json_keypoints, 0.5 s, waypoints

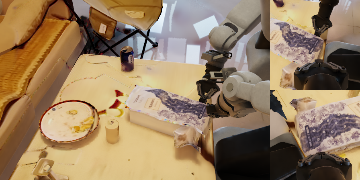R 177 -63 49, 17 44 -88, 88 -47 -7, 0. L 139 50 130, 11 -51 -85, -97 -25 2, 0. Camera 252 815 851, 16 -75 -64, -98 -21 0
{"right": {"points": [157.2, -116.1, 154.2, 168.6, -58.1, 49.3, 186.2, -67.5, 47.9]}, "left": {"points": [125.1, 111.8, 232.2, 129.0, 47.8, 130.3, 148.4, 52.7, 129.9]}}

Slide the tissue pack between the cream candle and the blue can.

{"right": {"points": [213.8, -158.6, 214.1, 217.0, -99.7, 109.2, 236.1, -105.6, 108.4]}, "left": {"points": [125.0, 111.7, 232.4, 129.2, 47.7, 130.5, 148.5, 52.6, 130.1]}}
